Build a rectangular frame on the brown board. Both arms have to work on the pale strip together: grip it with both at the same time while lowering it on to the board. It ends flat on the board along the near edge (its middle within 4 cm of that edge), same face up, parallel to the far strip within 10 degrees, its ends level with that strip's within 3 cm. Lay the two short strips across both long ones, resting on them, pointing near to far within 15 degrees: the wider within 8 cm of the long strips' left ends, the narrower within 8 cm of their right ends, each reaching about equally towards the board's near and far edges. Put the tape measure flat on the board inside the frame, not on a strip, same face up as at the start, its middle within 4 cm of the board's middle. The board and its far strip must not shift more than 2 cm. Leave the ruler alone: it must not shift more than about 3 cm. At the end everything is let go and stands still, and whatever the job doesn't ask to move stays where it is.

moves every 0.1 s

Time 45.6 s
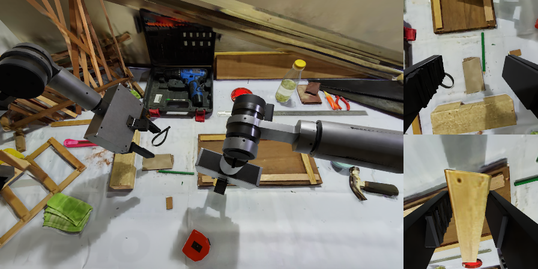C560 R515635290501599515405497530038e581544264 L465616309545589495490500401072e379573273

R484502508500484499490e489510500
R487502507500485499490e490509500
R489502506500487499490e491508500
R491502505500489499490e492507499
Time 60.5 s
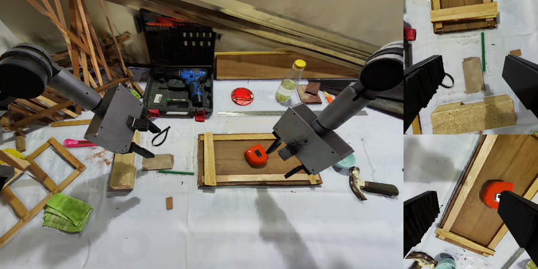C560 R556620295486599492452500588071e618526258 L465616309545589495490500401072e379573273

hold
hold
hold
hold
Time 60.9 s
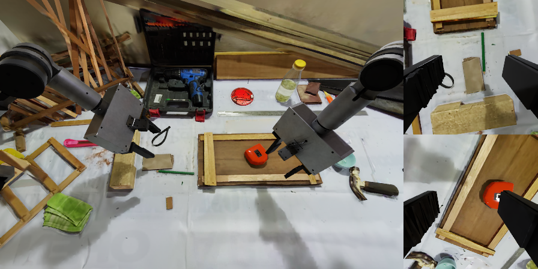C560 R556620295486599492452500588071e618526258 L465616309545589495490500401072e379573273

hold
hold
hold
hold
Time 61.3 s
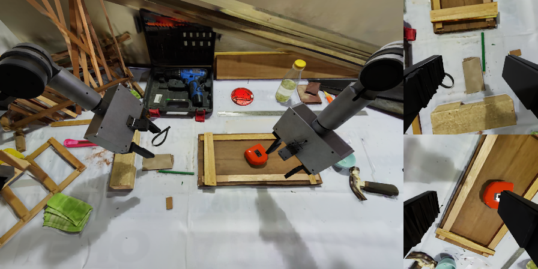C560 R556620295486599492452500588071e618527258 L465616309545589495490500401072e379573273

done
